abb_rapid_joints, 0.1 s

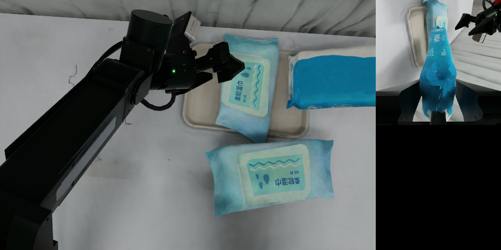R joints -22 146 129 -72 -62 -9, 514 -280 138, 29 85 -44, 3 45 89, 46. L joints -16 134 95 -11 40 -38, 511 1 108, 31 -75 -58, 1 62 -79, 83. Camera 268 41 712, 22 2 -97, 10 -100 0
T_ROB_R: MoveAbsJ [-21.7,146.4,129.4,-72.5,-62.4,-9.1], vmax, fine, tool0;
T_ROB_R: g_MoveTo 45.7;
T_ROB_L: MoveAbsJ [-16.2,133.8,95.1,-11.0,39.6,-38.4], vmax, fine, tool0;
T_ROB_L: g_MoveTo 83.1;

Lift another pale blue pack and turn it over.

T_ROB_R: MoveAbsJ [-21.5,145.9,124.2,-66.2,-61.9,-7.7], vmax, fine, tool0;
T_ROB_R: g_MoveTo 0.2;
T_ROB_L: MoveAbsJ [-17.3,136.4,96.3,-11.4,36.4,-37.0], vmax, fine, tool0;
T_ROB_L: g_MoveTo 83.8;
